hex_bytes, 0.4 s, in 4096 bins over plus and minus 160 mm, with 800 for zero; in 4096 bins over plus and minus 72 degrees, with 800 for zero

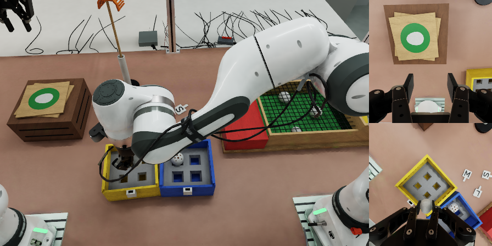R -164 700 369, -2 100 7, 61 -5 79, 37. L -520 412 684, -3 100 -9, 100 3 4, 51. Camera 869, 0 80 60, 100 0 0

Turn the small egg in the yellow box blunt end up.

8898D06985F7AEC7D796251FC7DA2F87B60264C6B8
